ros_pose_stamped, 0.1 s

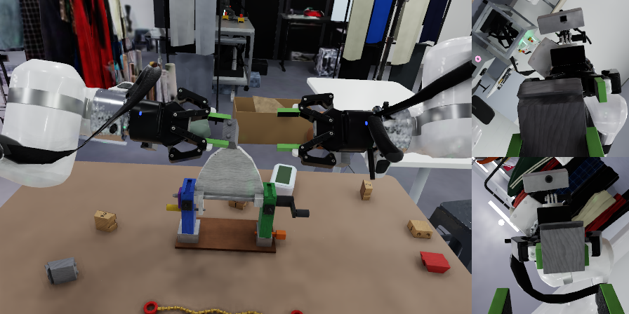R 453 -88 337, 9 99 -9, -70 0 -71, 64. L 443 21 333, 6 -99 -12, 67 -4 74, 44. Camera -115 16 593, 87 -3 -49, -1 -100 6
right_pose: {position: {x: 0.4532, y: -0.0876, z: 0.3371}, orientation: {x: -0.670, y: 0.309, z: 0.226, w: 0.636}}
right_gripper: {position: 0.0644}
left_pose: {position: {x: 0.4429, y: 0.0206, z: 0.3333}, orientation: {x: 0.688, y: 0.289, z: -0.219, w: 0.628}}
left_gripper: {position: 0.0440}

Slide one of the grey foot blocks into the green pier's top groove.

right_pose: {position: {x: 0.4533, y: -0.0877, z: 0.3371}, orientation: {x: -0.670, y: 0.309, z: 0.226, w: 0.637}}
left_pose: {position: {x: 0.4476, y: 0.0138, z: 0.3434}, orientation: {x: 0.667, y: 0.317, z: -0.224, w: 0.636}}
left_gripper: {position: 0.0041}
